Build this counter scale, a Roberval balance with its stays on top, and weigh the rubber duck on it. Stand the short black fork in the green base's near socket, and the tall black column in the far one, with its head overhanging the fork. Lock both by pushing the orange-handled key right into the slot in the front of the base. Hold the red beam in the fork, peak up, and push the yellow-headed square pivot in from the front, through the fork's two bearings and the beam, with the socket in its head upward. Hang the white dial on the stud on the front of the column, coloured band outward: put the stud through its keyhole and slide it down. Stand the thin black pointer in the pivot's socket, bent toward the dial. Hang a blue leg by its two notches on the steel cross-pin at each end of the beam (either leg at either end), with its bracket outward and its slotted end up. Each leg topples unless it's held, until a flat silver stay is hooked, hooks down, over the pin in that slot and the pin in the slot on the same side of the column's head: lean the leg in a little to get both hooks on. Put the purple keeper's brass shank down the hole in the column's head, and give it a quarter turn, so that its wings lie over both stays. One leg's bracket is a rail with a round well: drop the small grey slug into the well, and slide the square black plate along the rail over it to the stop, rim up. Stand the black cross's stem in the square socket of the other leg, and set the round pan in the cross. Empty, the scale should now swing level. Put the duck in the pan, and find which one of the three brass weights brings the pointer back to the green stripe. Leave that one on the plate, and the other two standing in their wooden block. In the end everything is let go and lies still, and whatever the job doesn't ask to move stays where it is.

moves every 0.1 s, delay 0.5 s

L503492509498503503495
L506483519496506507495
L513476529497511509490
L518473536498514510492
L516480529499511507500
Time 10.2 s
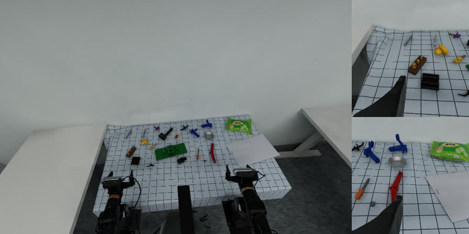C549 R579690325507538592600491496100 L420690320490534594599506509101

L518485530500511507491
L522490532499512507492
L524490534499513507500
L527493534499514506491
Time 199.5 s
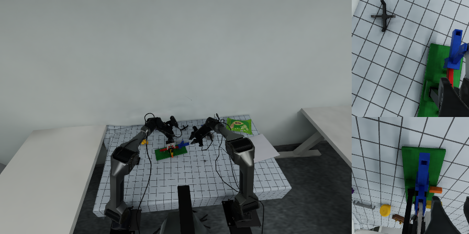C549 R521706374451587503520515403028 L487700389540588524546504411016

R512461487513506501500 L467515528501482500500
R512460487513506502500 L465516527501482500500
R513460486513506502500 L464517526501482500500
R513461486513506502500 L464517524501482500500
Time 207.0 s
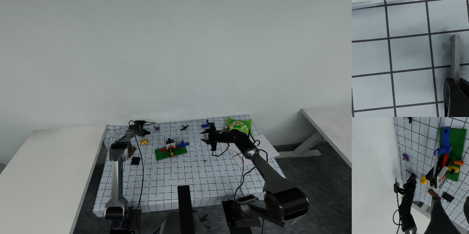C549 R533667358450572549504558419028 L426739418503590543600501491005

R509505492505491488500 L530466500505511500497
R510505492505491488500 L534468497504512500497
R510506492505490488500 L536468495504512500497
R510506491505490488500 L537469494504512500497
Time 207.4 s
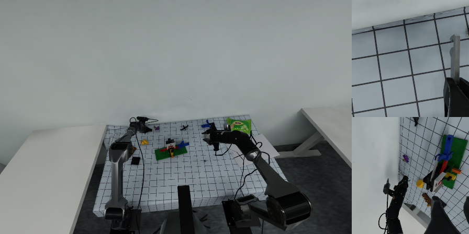C549 R535665357453572551519565426028 L434728419507588548598502482005

R507506492502493491500 L526478495503509500497
R507506492502493491500 L527479493503509500497
R508506492503492490500 L530479491502511500497
R509506491504490488500 L535476489503512500497
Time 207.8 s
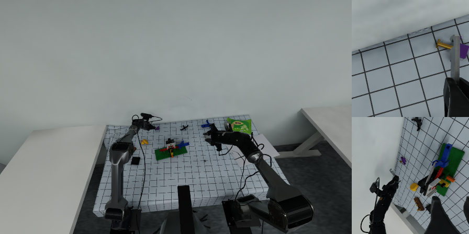C549 R537665356456573553531568433028 L444720420511585551596504471005

R510506491504490487500 L540477485503514501497
R510506491504490487500 L541477484503515501497
R510506492504490487500 L540479483502515501497
R510506492504490487500 L540483480501515501497
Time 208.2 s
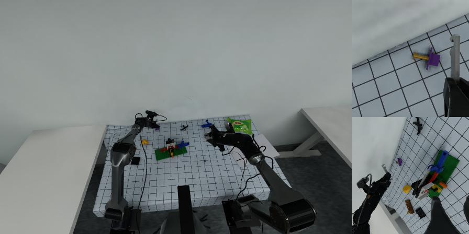C549 R539665355459573554542568440028 L453713419516583553592507462005

R511506492504490487500 L540485479501515501497
R511506491504490487500 L540484479502515501497
R510506491504490487500 L540487477502515501497
R510506491504490487500 L539489475501515501497
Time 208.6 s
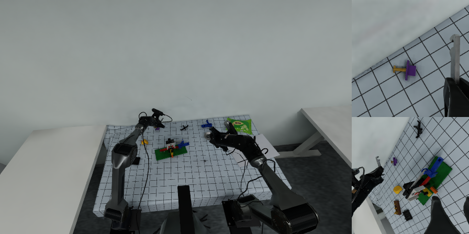C549 R542665353462574556558566452028 L468705415524581553584510446005

R510505492504491487500 L539491473500515501497
R508506493502493490500 L527494480500511501497
R508506493501493490500 L526496479499511501497
R508506493502492489500 L529497476499513501497
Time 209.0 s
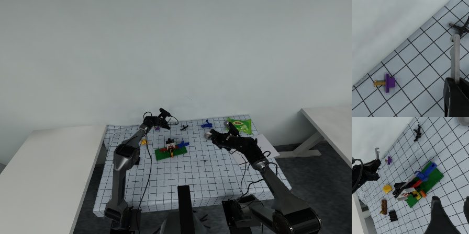C549 R545664352465574558569562462028 L480701411531580552575513435005

R509506492503491488500 L534497472500515501497
R508506493501494491500 L527497477500512501496
R508506493501494490500 L526499475499512501496
R509505493502493489500 L527501473499512501496
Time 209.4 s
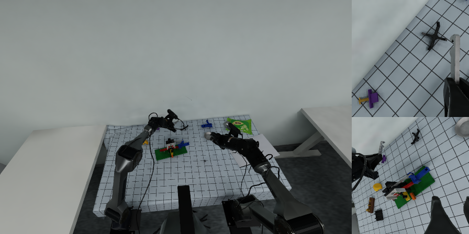C549 R547664351468574559578556471028 L491699405537580548565515426005

R510505492503491487500 L531502469499514501496
R507506493501493490500 L524501474499512501496
R507506493501493490500 L524502473499512501496
R508506493501493489500 L524505471498513502496
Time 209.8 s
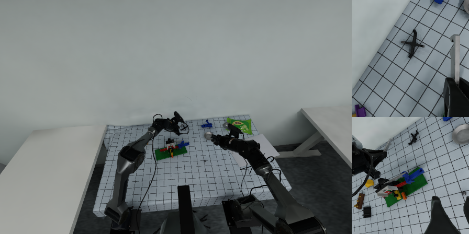C549 R549664350472574561585548481028 L502699398542580543553516417005

R509506492502491487500 L527507467498514502496
R507506493501493490500 L522506473498511502496
R506506493501493490500 L521510471497512502496
R507506492501493489500 L521513469497513503496
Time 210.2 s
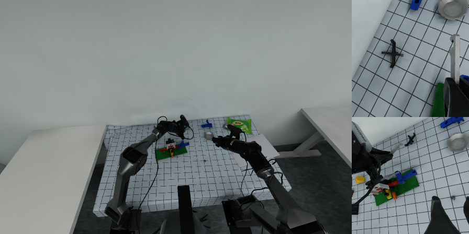C549 R552664349475574563591540490028 L511700391546580537541517411005

R508506492502492487500 L524517464496515503496
R506506493501493490500 L518516470496511503496
R506506493501493489500 L517519469496511503496
R507506493501492488500 L517521468496512503496
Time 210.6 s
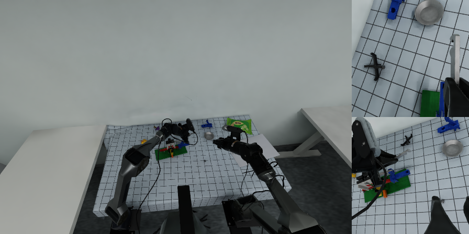C549 R554664348477573564595532497028 L518701384549581532531518407005

R508506492501491487500 L520524463496514504496
R506506494500493490500 L514520471496511503496
R506506493500493490500 L512521470495511503496
R508506493501493488500 L512523467495511504496
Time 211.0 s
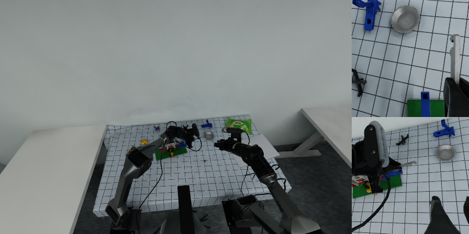C549 R556663346481573566598520505028 L526705374551583524517517403005

R509506492501492486500 L514527463495513505496
R507506493500494490500 L510522469495510504496
R504506495499496494500 L508523469495510504496
R501506496498498497500 L507525468494510504496
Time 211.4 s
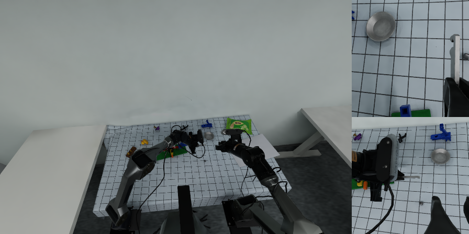C549 R558663345483572567599511512028 L532710367551584517506516401005

R501506497498499498500 L508529464494512505496
R501506497 L507533460493513505496
R501506497 L505535459493513506496
R500505497 L503531464493511505496
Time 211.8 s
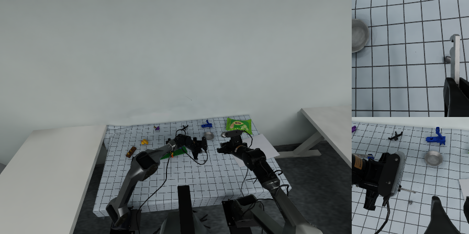C549 R560663344487571569598500519028 L536716358550586509494514401005

R500503498 L501529469494509505496
L500525473495507504496
L499522476495506504496
L498516483496504502496
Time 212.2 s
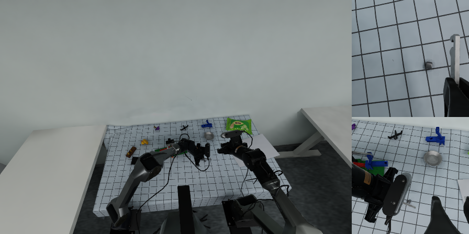C549 R560664344487572568598499519028 L540725348546589499481509402005

L498515487497503502496
L498514490497503501496
L499515492497502501496
L499514493498502501496
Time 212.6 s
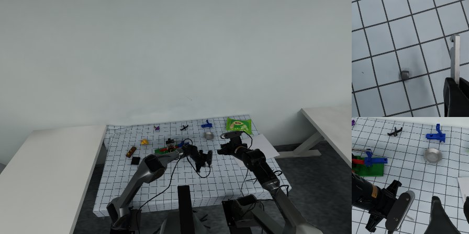C549 R560664343487573568598499520028 L541732341542590493473505404005

L499513494
L500511495
L499511496
L499510496
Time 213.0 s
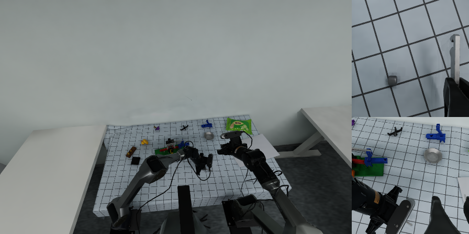C549 R560664343487573568598499520028 L541737338541591490471502404005

L499508496
L498506496
L498504496
L499503496
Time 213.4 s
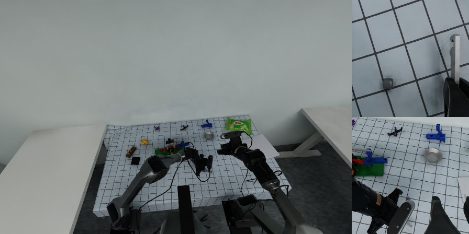C549 R560664343487573568598499520028 L541739338541591490470503405005

L498503496
L498503496
L498503496
L499502497
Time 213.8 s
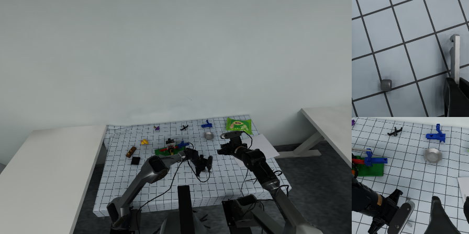C549 R560664343487573568598499520028 L541740338541591490470503405005

L499501498
L500501499
hold
hold
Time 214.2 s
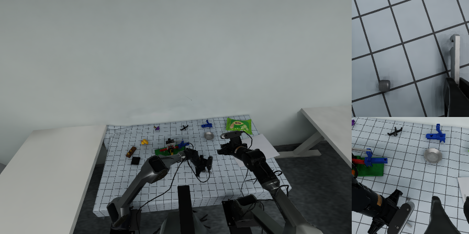C549 R560664343487573568598499520028 L541741337541591489470502405005

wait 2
R495499513501498501500 L500499500500500500514
R490498526503497501500 L500499500500500500513
R485496539506496502500 L496491502500500500509
R483495546508496503500 L492482503
R485494540507497503500 L491480503
R486495541507497503500 L489477505500499500500
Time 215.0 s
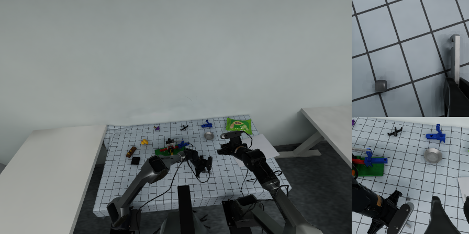C549 R559665344487573568598499521028 L541741337540591488470501405012

R487497543508498502500 L486478506500497500500
R487497545509498502500 L484479507500497501500
R488499546509499502500 L481480508500494501500
R488501547509499502500 L478480508500492501500
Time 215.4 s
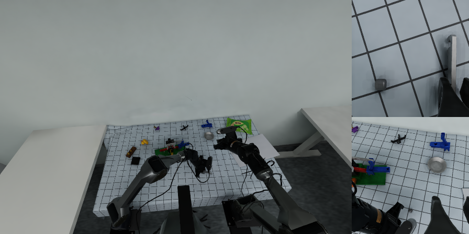C549 R555666355484570569597500523028 L540738336541590488469501405017

R488502547509499502500 L477481508500490501500
R489505547509499502500 L474480509501488501500
R491506547509500501500 L473478512502485501500
R493507546509500501500 L472478513502484501500
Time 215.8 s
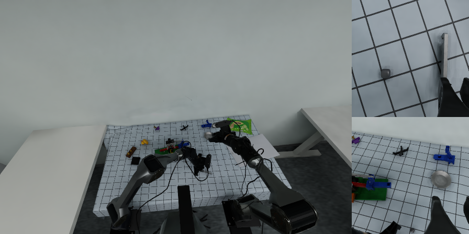C549 R551668369481566573597500525028 L536731337541590489473501404017

R495509546509501500500 L471477514502483500500
R497511545510502500500 L469477514502482500500
R499512544510503500500 L470477514502483500500
R501515543510504499500 L469477514502482500500
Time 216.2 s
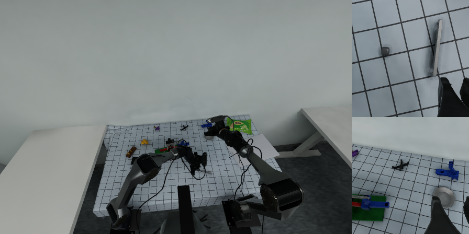C549 R547672380480562576597500526028 L529727337541591492482500402017

R502517542509504499500 L469477514502482499500
R504517540509504498500 L469477513502482499500
R506519539509505497500 L469477513502482499500
R508521537510506497500 L468477513502482499500
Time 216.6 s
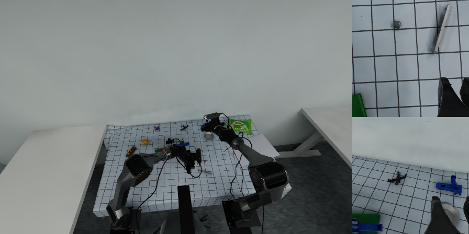C549 R545678393481556580597499525028 L520720339540592500500500400017

R509522535509506496500 L468477513502482499500
R511524532509506496500 L468477512503482499500
R512526531509506495500 L468477512503482499500
R513526529509506495500 L469478512503483498500
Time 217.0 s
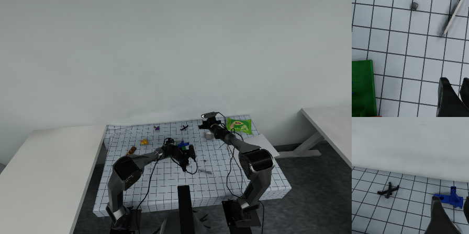C549 R545687405484551584598495521028 L511713341540591508518501402017

R516528525509507494500 L469477513503483498500
R517529523509508493500 L468477512503482498500
R518528521509508492500 L469478511502482498500
R519529518508508492500 L468479510502482498500
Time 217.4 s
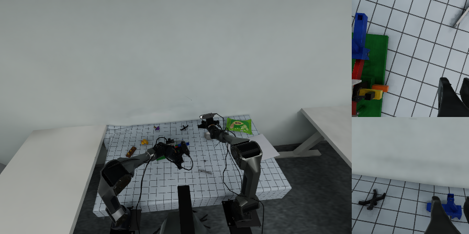C549 R548697414491546588598490515028 L501706343538591516536502407017

R520530515508508491500 L467479509502483498500
R520530513508508491500 L467480508501483499500
R515518510506505493500 L464478508502482498500
R509505507505503496500 L461476509502480498500
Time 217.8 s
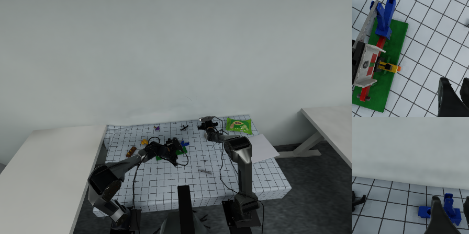C549 R553711422502540592598482506028 L491698346536589526554503416017

R504495505504502498500 L467481507502483498500
R503492505504501499500 L467481507502483498500
R503494504503501499500 L468482507502484498500
R503494504503501499500 L468482507502484498500
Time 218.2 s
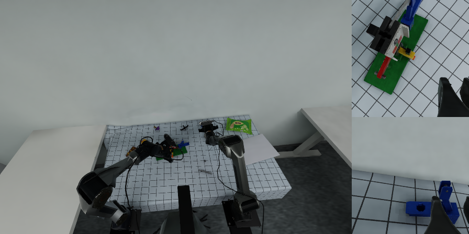C549 R557722424510536593597474500028 L483693348533588533567503426017

R502495503 L477487505501489499500
R501498502 L480490503501491499500
L482490503501491499500
L482489504502491499500
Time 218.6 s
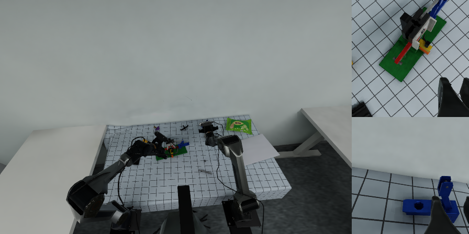C549 R558721425510534593596474499028 L473686350529586541579502439017

L483491503501492499500
L485492503501493499500
L486492503501494500500
L487492503502494500500
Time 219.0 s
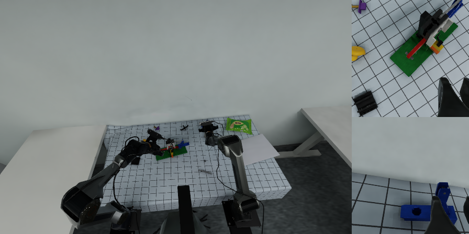C549 R558720426511532594596473498028 L468682351527585545585501448017

L487492503502494500500
L488492504502494499500
L490494503501496500500
L492495502501497500500
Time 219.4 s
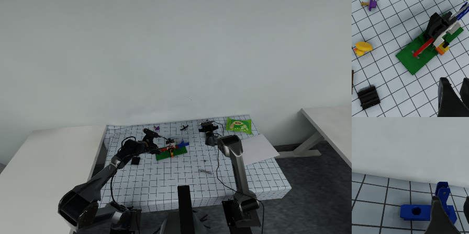C549 R558720426511532594596473498028 L464680352525585547589500454017

L494496502
L495495502
L495496502
L495496502
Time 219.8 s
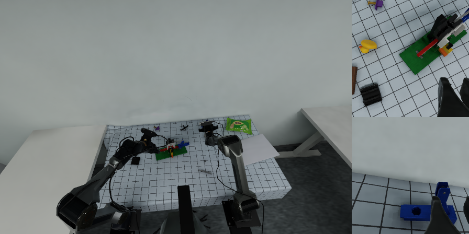C549 R558720426511532594596473498028 L462679352523584549590499457017

L496496502
L497498501
L498498501
hold
hold
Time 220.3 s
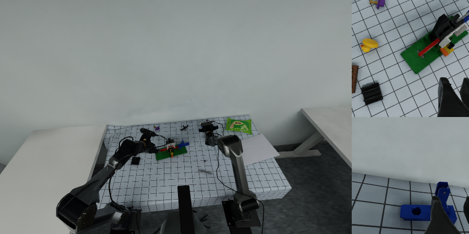C549 R558720426511532594596473498028 L461679352523584549591499458017

hold
hold
R502502508
R503504514
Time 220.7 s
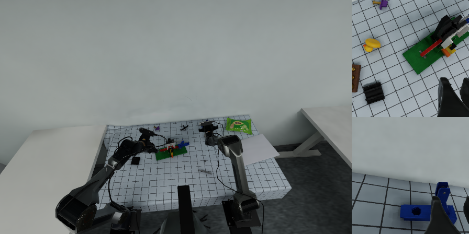C549 R558720426511532594596473498028 L460678352522584550591500459017

R503506515
R506508513
R506508511
R506508509
R506507508
R506507507
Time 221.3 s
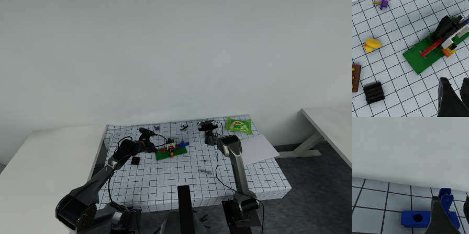C549 R557721430511530595596473498028 L460678352522584550591500459017

R506506507
R505506507
R505505505
R505505502498501501490
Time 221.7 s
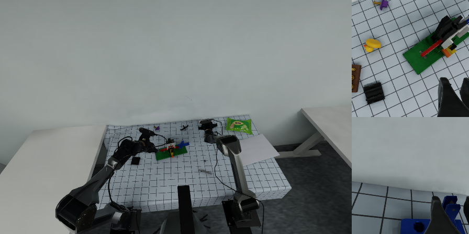C549 R558722433511530595596473498028 L460678353522584550591500459017

R505504500498501501490
R505504500498501501495
R504504500
R504504499
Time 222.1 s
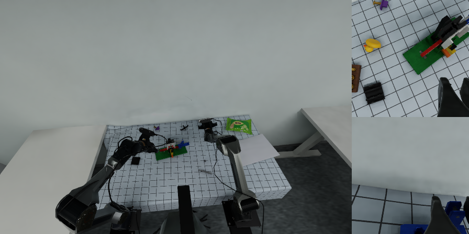C549 R558723435511530595596473498028 L460678353522584550591500459017

R503503499
R502501500499500500493
R501501500500500500493
hold
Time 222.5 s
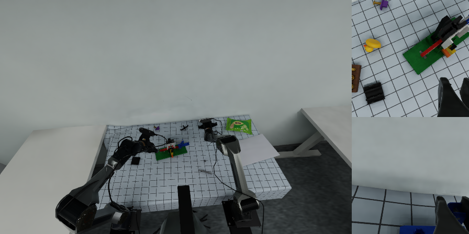C549 R558723436511531594596473498018 L460678353522584550591500459017

hold
hold
hold
R500500500500500500486
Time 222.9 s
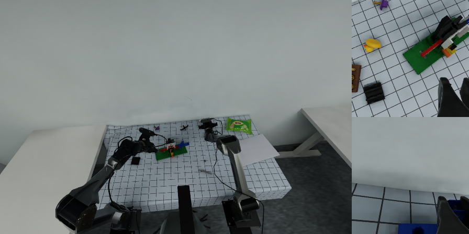C549 R559724435511532594596473498014 L460678353522584550591500459017

R500500500500500500486
R500500500500500500486
hold
hold
hold
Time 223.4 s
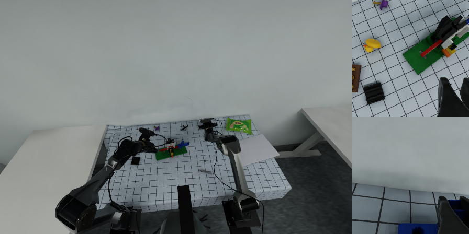C549 R559724435511532594596473498014 L460678353522584550591500459017

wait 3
R496491495 L502503498497497497500
R493482490499500501490 L503506496494493495500
R485478479497499502490 L504508494490490492500
R477475472497498503490 L506511493488487490500
R477478479499497502490 L505510495490490492500
R475481476499497503490 L505511495490490493506
R475482471498498503490 L505512495489490493506
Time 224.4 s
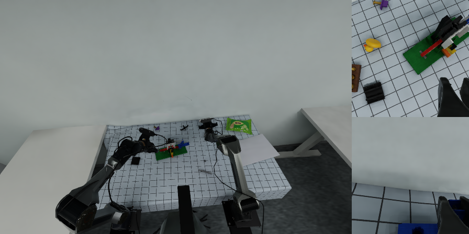C549 R559723433512534593596474497014 L460678352523584549593497462017

R475482468498498504490 L506512495489489492500
R474481466498498505490 L506513495488488492500
R474481465498498505490 L506512495488488492500
R474481463499498505490 L506513494488487492500
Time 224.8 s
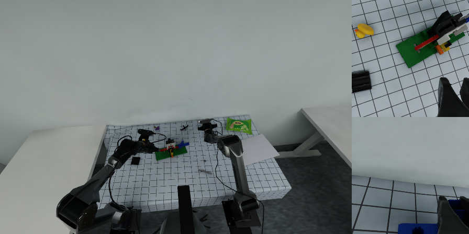C549 R554719426509537592597475501014 L461680350525586544595487472019

R474481462499498505490 L506512494488487492500
R475482461499498506490 L506512494488487492500
R476481461500498506490 L505513493488488492500
R484484474501499505490 L504511495491491495500
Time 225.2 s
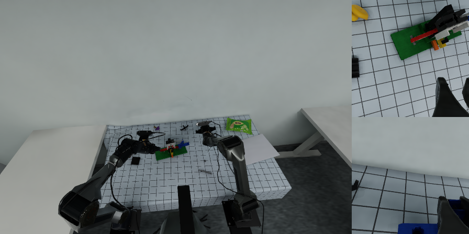C549 R547714413506543590598479504014 L463683349527589538596475487022

R484485474501499504490 L504511495490491495506
R483484470501499505490 L504513493489490495506
R481483464500499506490 L505514493488489494500
R485485474501499505490 L504512494490491495500
